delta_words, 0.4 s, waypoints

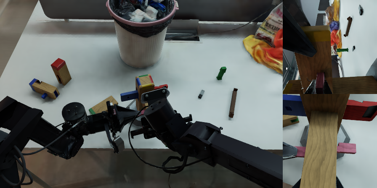R 51 576 319, -20 73 66, 96 1 27, 32. L -5 589 346, 97 0 26, 0 100 -1, 7. Camera 716, 2 81 58, 100 -2 0

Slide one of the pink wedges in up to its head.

R down 1 near 1 tipaway 1 close 14 L right 6 away 1 tipaway 1 close 7
